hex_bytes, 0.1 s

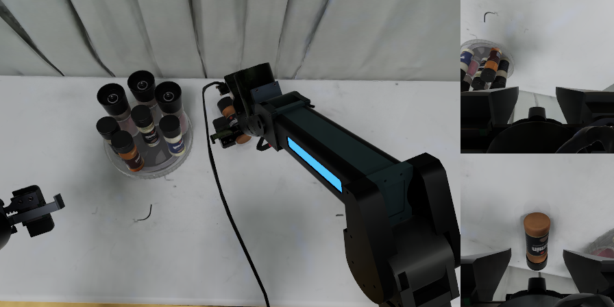R 23 654 387, -21 86 46, -91 0 -41, 67. L -301 472 142, -19 82 53, -94 0 -34, 51. Camera 719, -1 90 44, 100 1 0

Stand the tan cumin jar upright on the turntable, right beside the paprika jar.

823801874800800800323800800800800800800621
